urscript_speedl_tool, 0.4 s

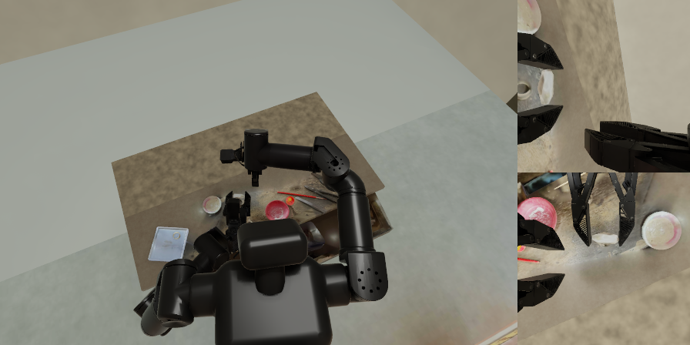R -21 1135 603, 0 100 0, 2 0 100, 35. L -93 1192 564, 2 41 91, 100 0 -2, 53. Camera 1254, -1 87 49, 100 1 0

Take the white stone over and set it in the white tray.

speedl(in_tool([0.001, 0.002, -0.001, -0.01, 0.01, 0.00]), a=5) # right
rq_move(167) # right
speedl(in_tool([-0.028, -0.099, -0.062, 0.00, 0.00, 0.00]), a=5) # left
rq_move(225) # left
